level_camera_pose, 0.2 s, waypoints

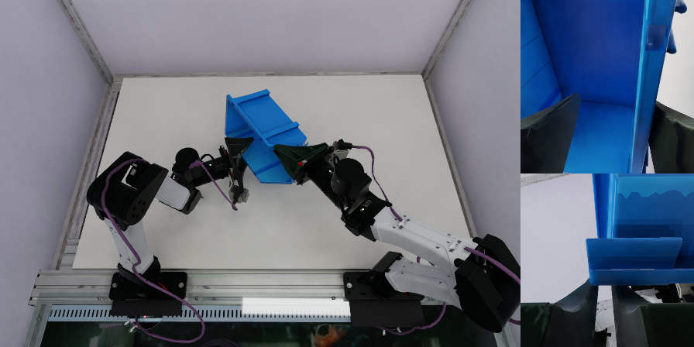R 33 683 442, -60 3 80, -14 98 -15, 11. L -43 800 525, 94 -2 34, 1 100 2, 56. Camera 942, -2 88 48, 100 2 0
R508671361440503580486598485011 L489700381594498534501600502056

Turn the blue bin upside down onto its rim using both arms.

R508669360440500580484598488000 L489702381594501534499600499056
